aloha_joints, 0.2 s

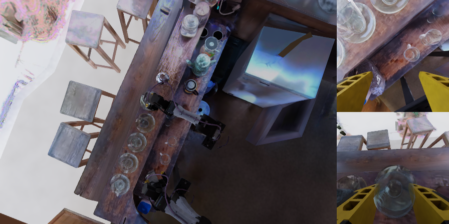R joints 2 110 74 -10 -5 -4, 509 -206 233, 69 12 -72, 14 -99 -2, 57. L joints 1 56 39 -52 13 28, 208 207 241, 35 -22 -91, -50 -86 1, 94. Camera 321 -142 1590, 3 -5 -100, -85 -52 0
[0.013, 0.983, 0.688, -0.914, 0.220, 0.497, 0.99, 0.041, 1.927, 1.290, -0.168, -0.088, -0.062, 0.60]

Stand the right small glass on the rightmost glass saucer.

[0.013, 0.983, 0.688, -0.914, 0.220, 0.497, 1.00, 0.055, 1.981, 1.297, -0.118, -0.028, -0.026, 0.53]
